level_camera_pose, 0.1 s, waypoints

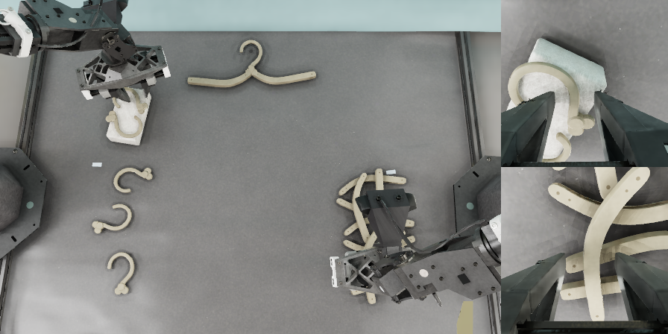R 197 788 52, -5 99 12, 100 5 7, 35. L -221 776 373, 0 100 -1, 95 0 30, 27. Camera 818, 0 96 28, 100 0 0
R549697263495599512600505507035 L445694343500600499595500530027

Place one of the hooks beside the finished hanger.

R549697263495599513600504508034 L445694343500600498595500530000
